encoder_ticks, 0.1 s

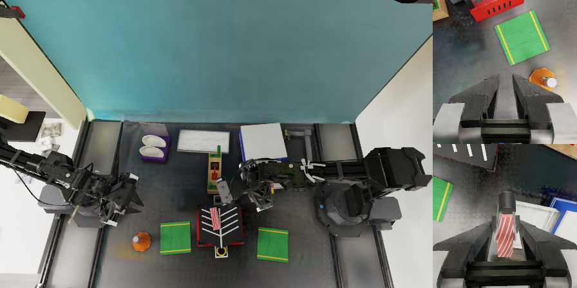R joints 1 0 10 -5 79 -21, 17 -105 199, 8 2 -100, 92 38 8, 28. L joints -16 -51 53 1 53 -1, -59 251 213, -15 -55 -82, -97 26 0, 14. Camera -232 8 1034, 44 1 -90, 4 -100 1
2056,2052,2159,1997,2942,1814,28,1863,1470,2649,2054,2649,2039,14

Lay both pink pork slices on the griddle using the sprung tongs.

2129,2109,2091,1988,2974,1730,0,1863,1470,2649,2054,2649,2039,15
